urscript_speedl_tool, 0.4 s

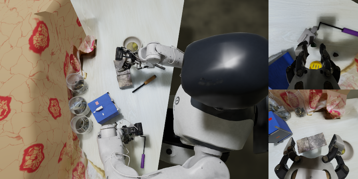R -94 1016 463, -81 58 5, 5 -1 100, 120. L -22 1135 42, 43 90 7, 17 0 -99, 39. Camera 1206, 0 96 27, 100 0 0

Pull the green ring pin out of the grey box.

speedl(in_tool([0.000, 0.000, 0.000, 0.00, 0.00, 0.00]), a=5) # right
rq_move(0) # right
speedl(in_tool([-0.010, -0.003, 0.024, 0.00, 0.00, 0.00]), a=5) # left
rq_move(175) # left
